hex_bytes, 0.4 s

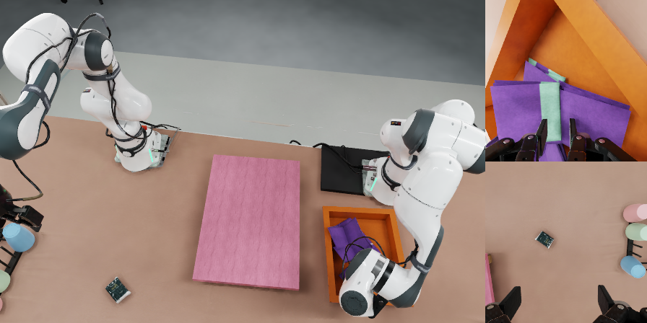R -541 835 392, 1 100 3, -99 1 14, 90. L 417 1280 432, 35 79 50, -57 61 -55, 29. Camera 1334, 0 82 57, 100 0 0

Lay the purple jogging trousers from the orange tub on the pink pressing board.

8008008008008008000007F67EF844800800800A98
